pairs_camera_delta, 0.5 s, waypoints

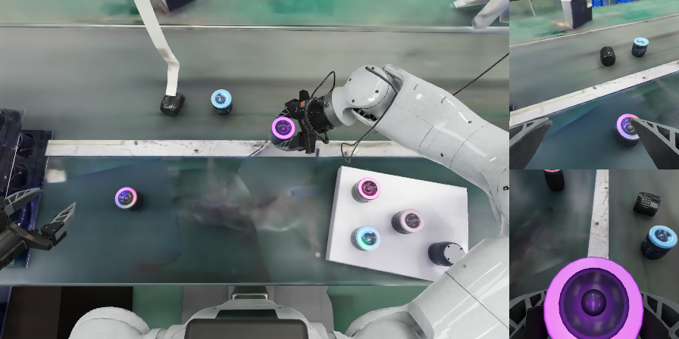R 63 -89 758, -68 22 70, -5 -97 25, 57. L -426 65 648, 28 -57 77, 93 36 -7, 79. Camera 847, 0 -27 -96

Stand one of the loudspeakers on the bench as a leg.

R: position x=-165 y=+70 z=+50 rotation rx=-1.0 ry=-1.3 rz=-13.7 grip=-41
